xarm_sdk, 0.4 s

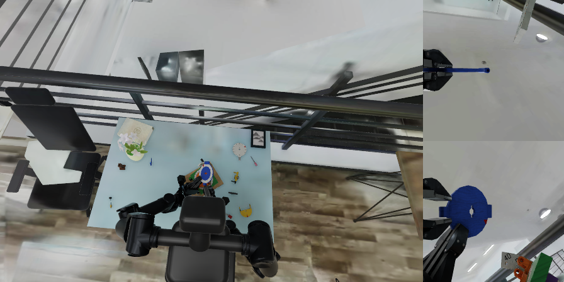R 246 -7 252, 78 34 52, 13 72 -68, 27. L 296 39 246, 52 -56 64, -12 69 71, 6. Camera 72 -22 1427, 37 1 -93, 8 -100 2
right.set_servo_cartesian([245.9, -7.5, 251.9, -52.5, 31.3, -44.7])
right.set_gripper_position(218)
left.set_servo_cartesian([296.1, 39.3, 246.0, 48.2, 17.1, 28.2])
left.set_gripper_position(49)

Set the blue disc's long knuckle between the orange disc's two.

right.set_servo_cartesian([224.0, -16.9, 236.1, -52.9, 31.4, -44.7])
right.set_gripper_position(226)
left.set_servo_cartesian([293.0, 97.8, 198.9, 64.7, 7.2, 12.6])
left.set_gripper_position(0)
